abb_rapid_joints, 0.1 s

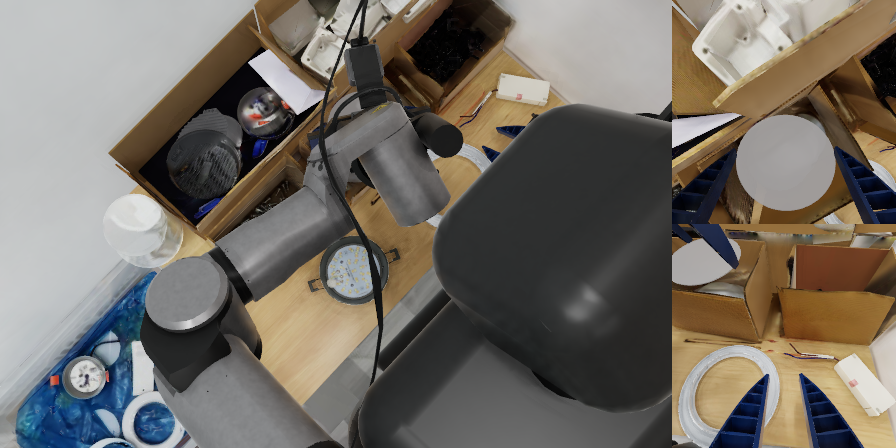R joints 57 -22 15 -120 31 0 -51, 162 -252 69, 80 7 -60, 10 -100 1, 30. L joints -71 13 -83 -95 37 75 20, 316 -133 115, 35 -24 -90, -55 -83 1, 96. Camera 131 118 1226, 10 -11 -99, -73 -68 0
T_ROB_R: MoveAbsJ [56.9,-22.3,14.5,-119.9,31.3,0.0,-51.2], vmax, fine, tool0;
T_ROB_R: g_MoveTo 29.7;
T_ROB_L: MoveAbsJ [-71.4,13.1,-83.1,-95.0,37.5,74.7,19.6], vmax, fine, tool0;
T_ROB_L: g_MoveTo 96.0;

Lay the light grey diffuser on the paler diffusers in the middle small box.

T_ROB_R: g_MoveTo 30.7;
T_ROB_L: MoveAbsJ [-69.3,11.8,-85.3,-91.4,35.4,71.7,19.8], vmax, fine, tool0;
T_ROB_L: g_MoveTo 92.3;
